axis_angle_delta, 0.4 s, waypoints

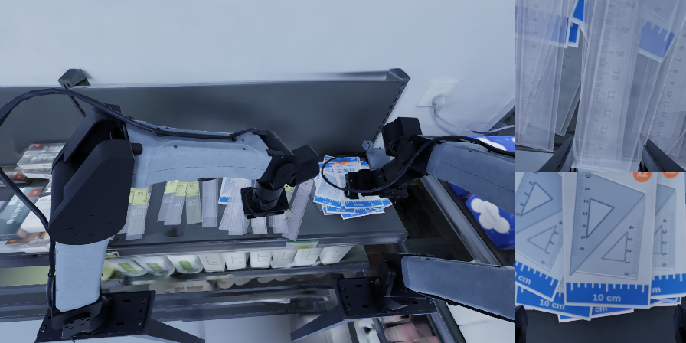R 237 -329 82, 32 0 -95, -1 -100 0, 94. L 199 -43 68, 18 5 -98, 12 -99 -3, 42. Camera -89 -1 573, 64 -6 -77, -6 -100 3

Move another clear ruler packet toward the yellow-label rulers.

right position: 0.0 0.0 0.0; gripper: 9.4
left position: 1.9 11.1 0.1; rotation: -0.21 -0.13 0.97 6.4; gripper: 2.9
